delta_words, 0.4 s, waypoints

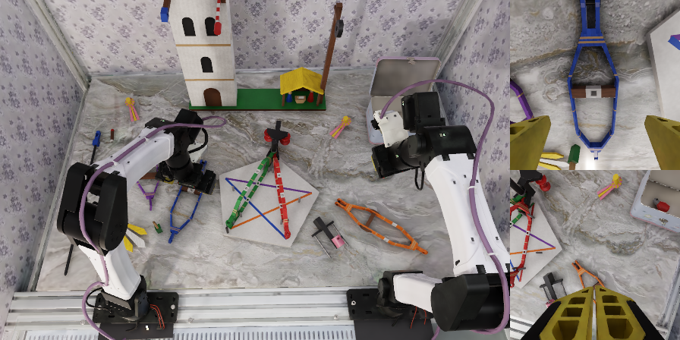R 274 738 430, -13 91 39, 95 0 30, 0. L -196 893 452, 1 100 0, 95 -1 -30, 92. Camera 953, -2 87 49, 100 2 0

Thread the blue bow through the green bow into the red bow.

L left 2 down 1 away 1 tipaway 0 open 1
